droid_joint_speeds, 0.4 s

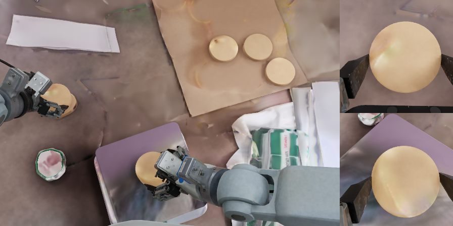R joints -15 51 -77 109 53 -23 18, 272 79 163, 22 60 -77, 94 -35 0, 84. L joints 32 -29 45 -72 -59 16 11, 456 378 63, 41 -23 -88, -49 -87 1, 84. Camera 99 24 1192, 29 3 -96, 10 -99 0

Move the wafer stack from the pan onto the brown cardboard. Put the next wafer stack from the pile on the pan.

[0.06, -0.13, 0.09, -0.13, 0.09, 0.09, -0.11, 0.33, 0.08, 0.17, -0.02, -0.50, -0.12, 0.12, -0.32, 0.33]
